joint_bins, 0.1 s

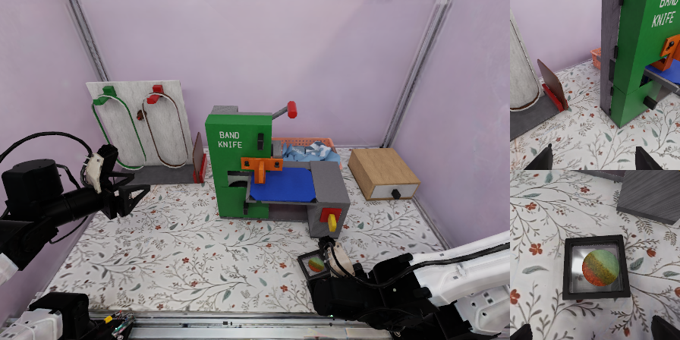R joints 90 78 35 -31 38 64, 113 -164 56, 64 21 -74, 31 -95 0, 91. L joints -4 36 32 -15 32 10, 252 292 252, 76 -59 -26, -62 -79 -1, 67. Camera -174 6 647, 77 1 -64, 0 -100 -1

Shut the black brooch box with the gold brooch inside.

127 118 129 116 128 127 239 131 126 127 121 138 133 225
